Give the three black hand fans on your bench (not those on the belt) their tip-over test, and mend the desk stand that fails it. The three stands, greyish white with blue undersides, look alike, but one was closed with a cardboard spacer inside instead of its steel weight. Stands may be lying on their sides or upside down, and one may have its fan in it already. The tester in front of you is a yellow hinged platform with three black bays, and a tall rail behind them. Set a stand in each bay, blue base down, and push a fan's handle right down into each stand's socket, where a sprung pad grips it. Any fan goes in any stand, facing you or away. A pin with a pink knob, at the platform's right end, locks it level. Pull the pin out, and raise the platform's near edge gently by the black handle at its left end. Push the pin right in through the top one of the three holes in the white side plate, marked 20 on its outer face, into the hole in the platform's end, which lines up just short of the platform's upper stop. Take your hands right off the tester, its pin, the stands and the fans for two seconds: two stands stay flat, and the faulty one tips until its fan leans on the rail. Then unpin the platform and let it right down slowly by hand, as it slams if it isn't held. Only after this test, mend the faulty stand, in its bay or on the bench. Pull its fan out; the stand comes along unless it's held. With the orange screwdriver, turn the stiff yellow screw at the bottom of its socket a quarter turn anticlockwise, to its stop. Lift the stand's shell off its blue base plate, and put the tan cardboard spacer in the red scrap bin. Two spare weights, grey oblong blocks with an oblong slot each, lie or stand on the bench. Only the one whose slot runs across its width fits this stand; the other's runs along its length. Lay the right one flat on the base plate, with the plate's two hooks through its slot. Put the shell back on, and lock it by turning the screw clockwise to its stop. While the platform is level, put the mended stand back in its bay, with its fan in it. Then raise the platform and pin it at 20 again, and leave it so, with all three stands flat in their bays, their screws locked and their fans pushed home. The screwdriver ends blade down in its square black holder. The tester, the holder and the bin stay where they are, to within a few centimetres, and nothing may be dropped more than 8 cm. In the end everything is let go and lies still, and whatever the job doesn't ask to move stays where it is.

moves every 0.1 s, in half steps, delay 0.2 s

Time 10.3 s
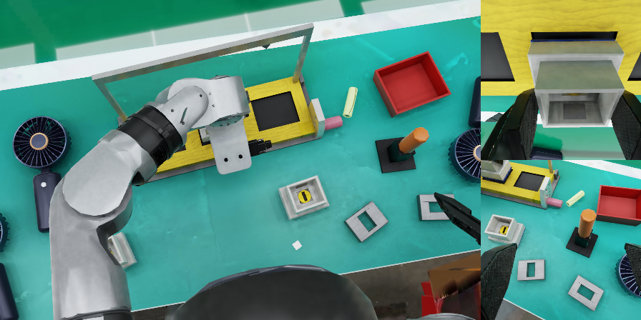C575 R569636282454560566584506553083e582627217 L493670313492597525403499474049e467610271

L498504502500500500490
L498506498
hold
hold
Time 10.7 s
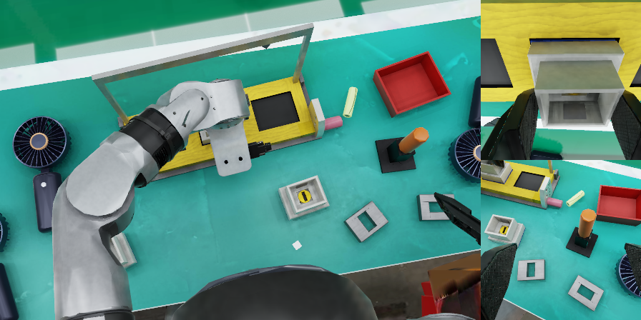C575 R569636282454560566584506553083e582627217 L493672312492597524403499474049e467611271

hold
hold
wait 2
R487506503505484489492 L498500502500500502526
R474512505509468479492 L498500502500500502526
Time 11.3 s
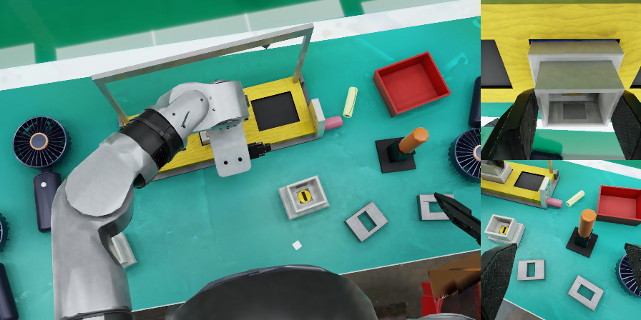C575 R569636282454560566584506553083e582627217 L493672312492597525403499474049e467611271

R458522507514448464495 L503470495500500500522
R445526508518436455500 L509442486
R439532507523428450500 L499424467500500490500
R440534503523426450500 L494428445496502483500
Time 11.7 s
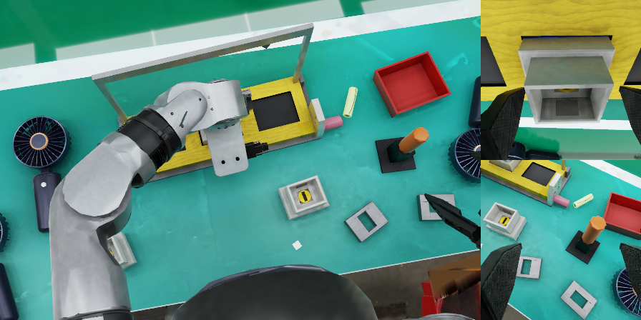C575 R564638283450563560572492569075e582626217 L491670312490596525404497473074e465610270

R442536502523424450500 L464454412494502482500
R444536502523424450500 L440476391491502486500
R447536501525426450500e523472536 L423494377490498492500
R447536499525428452500e522470542 L425502375491500494500
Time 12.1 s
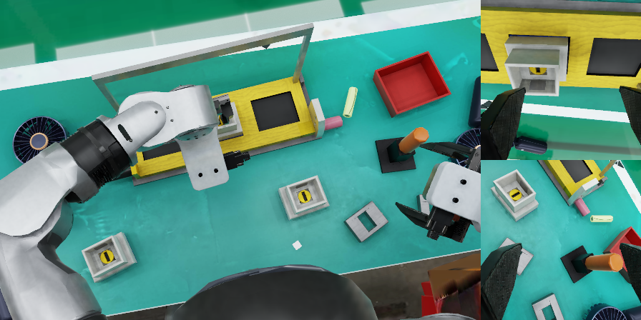C575 R554644284446571545530466589075e585623220 L483660303495597523405502470074e451605265

R449536497527428453500 L423508373493498496500
R449536497526426455500 L423512373494496499500
R452536494526426455500 L429512378498494502500
R455538490524426454500 L432516381497494503500
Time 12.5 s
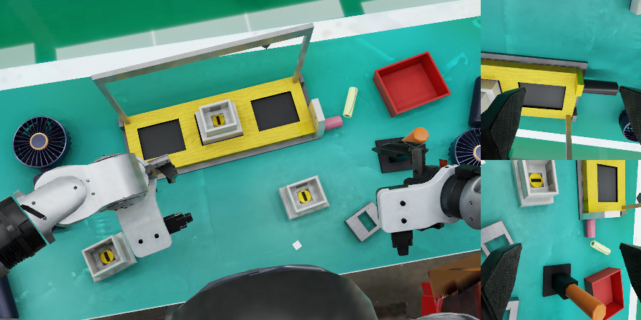C575 R546650284451581534479451585075e588619228 L465661280495599516407501464074e434602246

R460538487526428455500 L454520404498494502500
R460538485526426455500 L469524426498496500500
R465536484526428455500 L492518461
R467536483526428455500 L498510481
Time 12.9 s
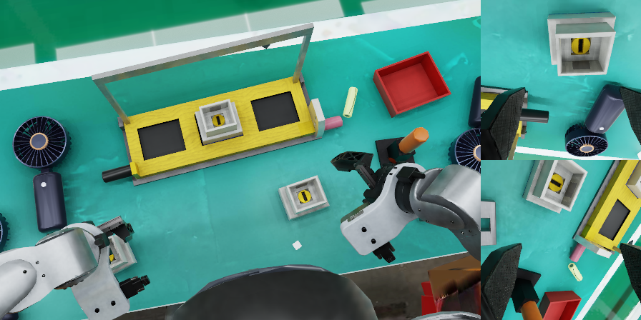C575 R538656284461588529433452556075e589615239 L452663261491598515410498457074e430595226

R474540478525428452500 L506506491
R474538480527428451500 L506504491
R479534483527432451500 L504504491
R483528486529434451500 L504504491
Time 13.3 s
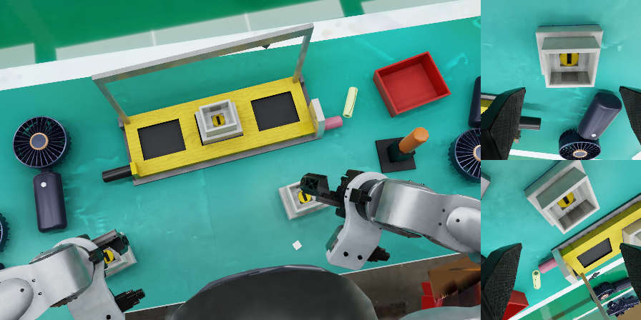C575 R532661282472591530406467512075e586617249 L451665259491598516410499457074e430594223

R492522490525446460500 L504504491
R495516493521458468500 L504504491
R500508498513476480500 L504504491
R496502499506488491500 L504504491
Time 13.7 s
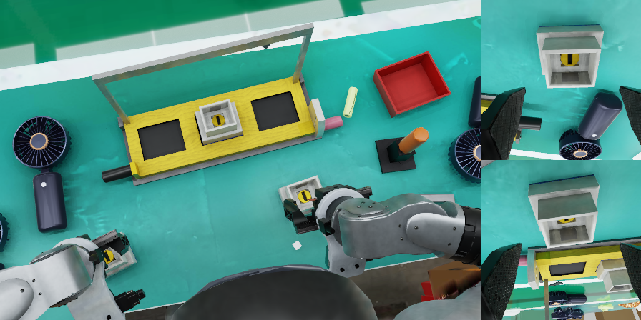C575 R528665280483592535404492474075e581623256 L451665259491598516410499457074e430594223

L502504492
R498496502 L501504494
R495496503
R495496503
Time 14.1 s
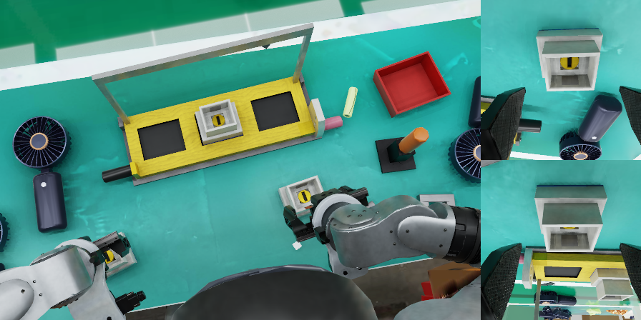C575 R529666279486592537406499467075e580624258 L451665258492598515410499457074e430594223

R495496503
R497496503
R497496503
R497496503
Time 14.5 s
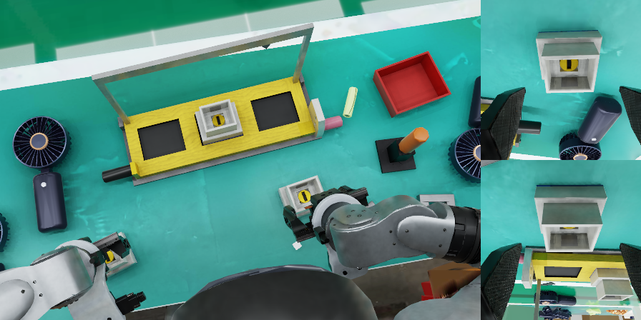C575 R529666279486592537406499467075e579625258 L451665258492599515410499457074e430594223

R497496503
R497496503
R498496502
R498496502
R494512511504500501500 L499516504500498500500
R491526521506500501500 L499534506502496498500
R491542525 L494550509
R493550523 L490552510
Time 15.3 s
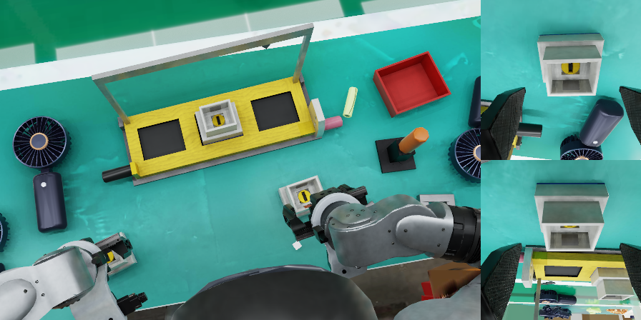C575 R528667280486591538405499467075e579625258 L452667258493599514410500457074e430595224

R495540515 L490540510
R497528512 L490528508
R497512505 L490514506
R495504503 L495506503
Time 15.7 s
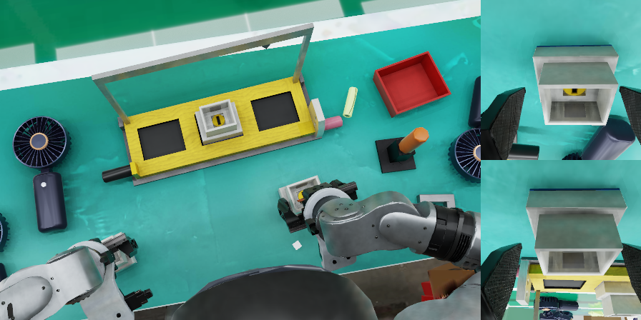C575 R527675284487591539405500468075e577629257 L452675258493599515410501456074e429599228

R494500501 L495500503
R494498499
R496498501
R496496501
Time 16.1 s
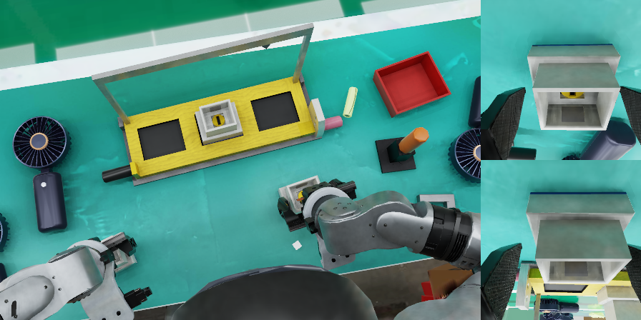C575 R528676284487591539405500468075e577629257 L451676259493599515410500456074e429600228

R496496501
R496496501
R496498501
R496496501
R496496501
R496496501
R496496501
R496496501502498500460 L500500500500500500460
R496496501502498500460 L500500500500500500460
R496498499502498500460 L500500500500500500460
R496498499502498500460 L500500498500500502460
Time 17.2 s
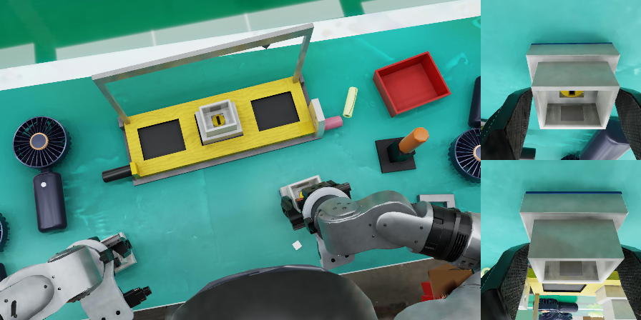C575 R527676284486591539405500467056e577629257 L451676259492598516410500456055e429600228

R496498499502500500460 L500500500500500500460
R496498499500500500460 L500500500500500500460
R495492503502500502490 L500494502
R494484507 L499488506
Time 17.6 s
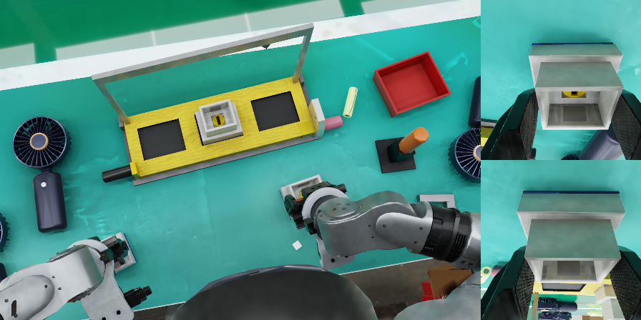C575 R527676284487591540406500467050e577629257 L451676259492598516410500456049e429600228

R494472507 L499476506
R497462503 L499466504
R498460500 L500460502
R496458499 L506458499
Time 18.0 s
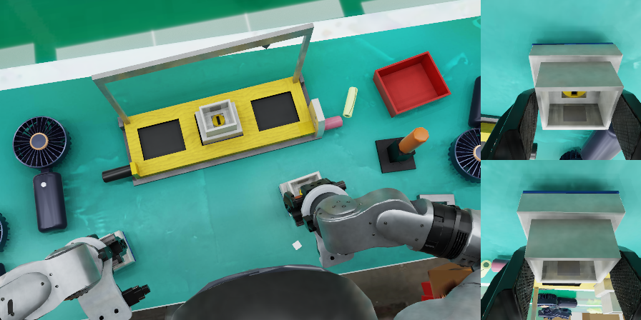C575 R527674285486590541406500467050e576629258 L450674260492598516410500456049e429599228

R487460532 L516456528500506498490
R478462565500504502490 L526456557498512498490
R468468599500508502490 L522470550498510498490
R465474613496510501490e445462572 L505484522
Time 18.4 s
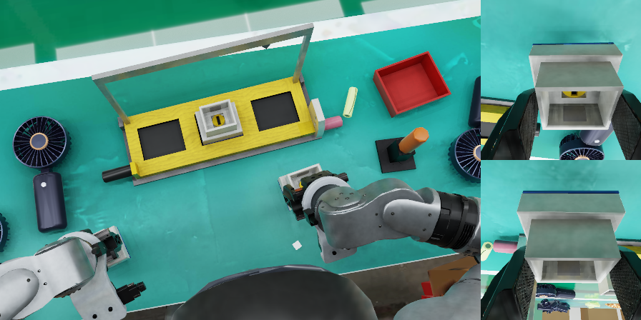C575 R525667289485590542406500466050e575625262 L452667262492598516409499458049e429596226

R468480620496512501490e440456569 L495494503
R475490615494512499490 L499496504
R480500590492510500490 L499496506
R492496576492508498490 L499496506
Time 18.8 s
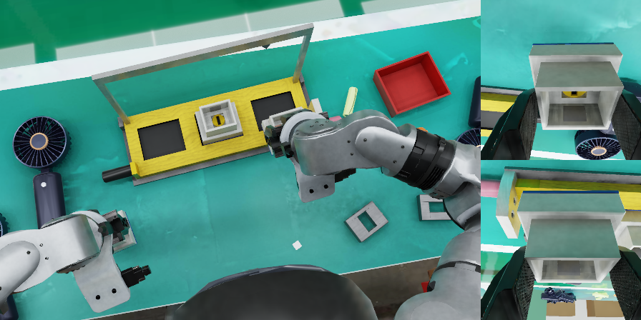C575 R518661309487589543404501471050e566620274 L453665266493599515408499461049e429597230

R498504545496506499490 L499496506
R501510525 L499496506
R500510510 L501496506
R496506509 L501496506
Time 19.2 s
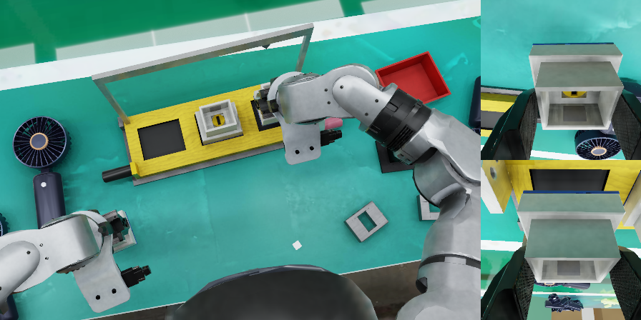C575 R516663319490592539403500474050e558616279 L453665266493599515408499461049e429597230

R496500509 L501496504
R496498509 L501496504
R496496509 L512482537502504498490
R496492507 L525468573504508499490
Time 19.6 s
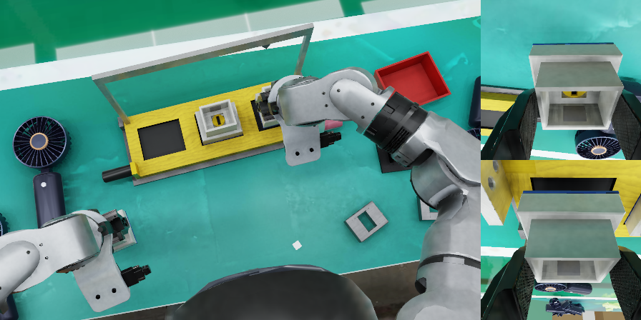C575 R517666319490592539403500474050e558617279 L453665267493599515408499461049e430598232

R494490507 L542456616505512497490
R494490507 L549454633504510499490
R494488509 L559470644505510497490
R494488509 L554482645504506499490e578526613
